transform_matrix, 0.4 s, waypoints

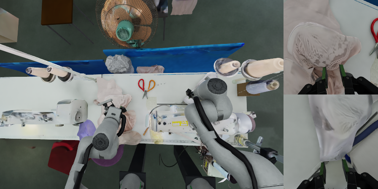R 642 -181 97, -14 -6 -99, -62 -77 14, 40. L 574 317 131, 31 7 -95, 45 -89 8, 31. Camera 635 86 902, 5 10 -99, 0 -100 -10
right matrix: 0.769 -0.624 -0.140 0.642 -0.635 -0.770 -0.061 -0.181 -0.070 0.136 -0.988 0.097; gripper: 0.040
left matrix: 0.837 0.450 0.310 0.574 0.453 -0.889 0.066 0.317 0.305 0.085 -0.949 0.131; gripper: 0.031

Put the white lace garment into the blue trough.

right matrix: 0.681 -0.702 -0.209 0.658 -0.725 -0.687 -0.052 -0.180 -0.108 0.187 -0.976 0.059; gripper: 0.041
left matrix: 0.840 0.446 0.309 0.535 0.450 -0.891 0.063 0.345 0.304 0.086 -0.949 0.133
